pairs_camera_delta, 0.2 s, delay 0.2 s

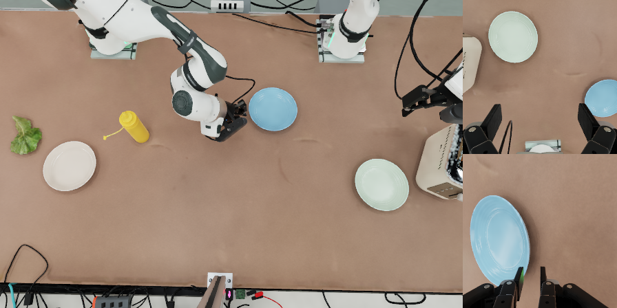R 38 -149 1075, 50 -1 87, -73 54 43, 24. L 466 -95 678, -1 32 95, -100 -9 2, 88. Camera 1051, 0 -32 -95

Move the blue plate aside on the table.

R: position x=+23 y=+3 z=+8 rotation rx=+0.0 ry=+2.0 rz=-0.9 grip=-1
